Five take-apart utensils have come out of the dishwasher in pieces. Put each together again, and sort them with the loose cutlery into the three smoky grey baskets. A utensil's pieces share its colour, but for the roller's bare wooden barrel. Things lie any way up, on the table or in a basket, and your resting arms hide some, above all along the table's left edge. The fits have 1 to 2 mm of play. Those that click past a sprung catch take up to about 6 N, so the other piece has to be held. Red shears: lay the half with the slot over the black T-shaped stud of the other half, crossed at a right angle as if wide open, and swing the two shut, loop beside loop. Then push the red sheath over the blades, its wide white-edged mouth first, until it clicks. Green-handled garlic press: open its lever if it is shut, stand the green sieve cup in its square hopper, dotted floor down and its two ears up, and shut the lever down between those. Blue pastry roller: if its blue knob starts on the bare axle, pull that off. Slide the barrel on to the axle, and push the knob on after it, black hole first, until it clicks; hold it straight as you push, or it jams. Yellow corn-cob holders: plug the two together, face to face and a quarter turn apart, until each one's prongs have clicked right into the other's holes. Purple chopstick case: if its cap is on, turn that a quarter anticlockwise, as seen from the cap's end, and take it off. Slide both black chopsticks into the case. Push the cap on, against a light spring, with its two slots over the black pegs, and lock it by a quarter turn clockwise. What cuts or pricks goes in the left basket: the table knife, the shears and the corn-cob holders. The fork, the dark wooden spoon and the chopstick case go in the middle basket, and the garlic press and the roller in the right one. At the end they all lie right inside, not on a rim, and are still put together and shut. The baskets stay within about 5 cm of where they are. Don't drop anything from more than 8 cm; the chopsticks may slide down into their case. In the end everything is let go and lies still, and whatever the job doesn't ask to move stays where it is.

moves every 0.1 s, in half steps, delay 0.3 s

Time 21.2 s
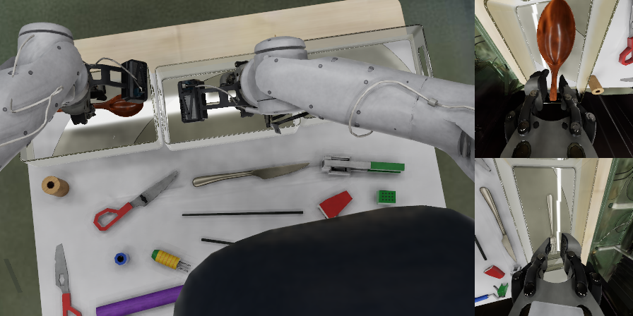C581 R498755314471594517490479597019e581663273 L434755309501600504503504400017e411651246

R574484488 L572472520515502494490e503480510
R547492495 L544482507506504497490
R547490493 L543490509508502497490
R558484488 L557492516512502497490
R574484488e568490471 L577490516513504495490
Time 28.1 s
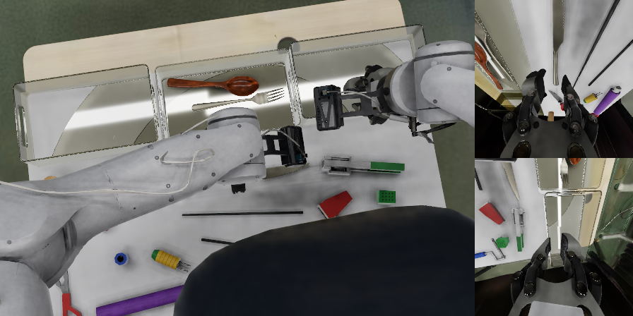C581 R548745308471594517490479597019e623651255 L497767279500600501513501401028e434670247

hold
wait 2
L502522500
L504538498
L502534496
L502526496
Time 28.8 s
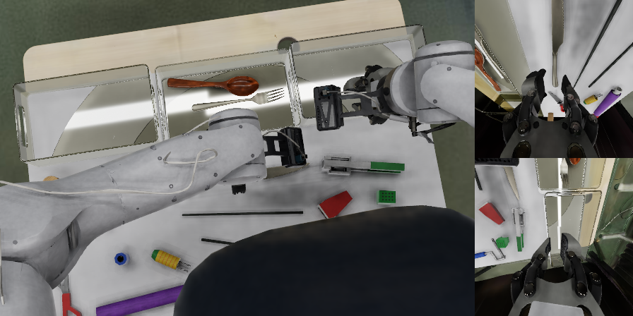C581 R548745308471594517490479597019e623651255 L497771280500600501513501401028e436671247

L502524500
L500522498
L500518500
L500514500
L500512498
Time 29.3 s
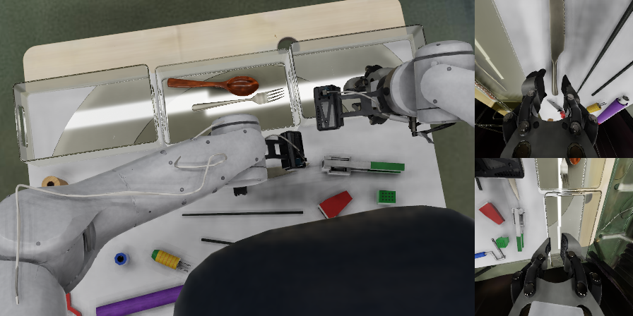C581 R548745308471594517490479597019e623651255 L497777279500600501513501401028e439673246

L500514498
L500516500
L500510500
L500504500500502500471
L502500500500502500471
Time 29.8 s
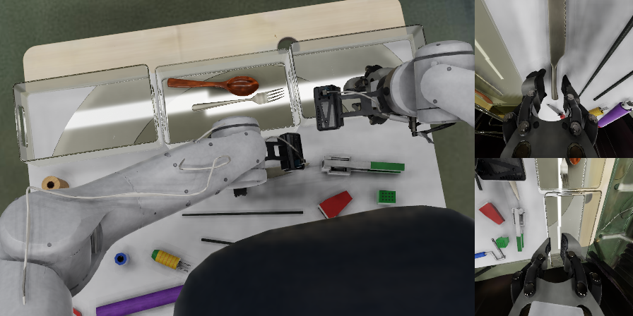C581 R548745308471594517490479597019e623651255 L497780279500600501513501401028e441675245

L500500500500500500484
L500500500500500500489
L500500500500500500489
L500500500500500500489
hold
